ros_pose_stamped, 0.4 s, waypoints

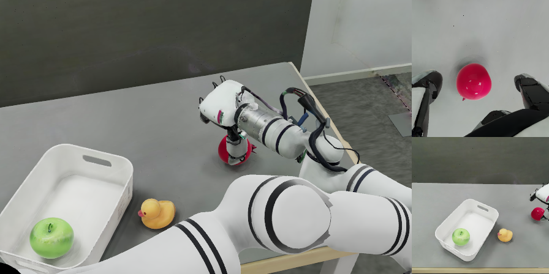R 410 -66 112, 32 -3 -95, 90 32 30, 90, tips 28 10 155, 25 128 165, 3 66 88, -17 69 82, -36 70 77. Camera -274 154 849, 67 -18 -72, -26 -96 0
pose: {position: {x: 0.4101, y: -0.0657, z: 0.1120}, orientation: {x: 0.579, y: 0.798, z: 0.082, w: 0.143}}
gripper: {position: 0.0898}
thumb: {thumb_x: 0.0276, thumb_y: 0.0103, thumb_z: 0.1549}
index: {index_x: 0.0252, index_y: 0.1278, index_z: 0.1649}
middle: {middle_x: 0.0028, middle_y: 0.0660, middle_z: 0.0877}
ring: {ring_x: -0.0167, ring_y: 0.0687, ring_z: 0.0816}
little: {little_x: -0.0364, little_y: 0.0695, little_z: 0.0769}

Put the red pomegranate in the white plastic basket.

pose: {position: {x: 0.4142, y: -0.1090, z: 0.1033}, orientation: {x: 0.596, y: 0.786, z: 0.073, w: 0.149}}
gripper: {position: 0.0947}
thumb: {thumb_x: 0.0276, thumb_y: 0.0107, thumb_z: 0.1550}
index: {index_x: 0.0251, index_y: 0.1273, index_z: 0.1650}
